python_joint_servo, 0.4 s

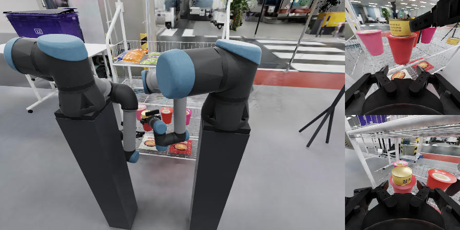R joints -153 24 68 -252 -85 -2, 497 174 -386, 79 50 -35, 53 -85 0, 85. L joints -188 41 66 -263 -108 8, 460 245 -488, 81 -42 -41, -46 -89 -1, 85. Camera -466 -144 323, 82 12 -57, 14 -99 0
right.servo_j([-2.678, 0.423, 1.192, -4.396, -1.485, -0.030])
right.gripper.move(0.085)
left.servo_j([-3.287, 0.723, 1.157, -4.582, -1.877, 0.147])
left.gripper.move(0.085)

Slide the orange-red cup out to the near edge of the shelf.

right.servo_j([-2.780, 0.432, 1.264, -4.469, -1.284, -0.112])
left.servo_j([-3.426, 0.734, 1.172, -4.626, -1.736, 0.070])
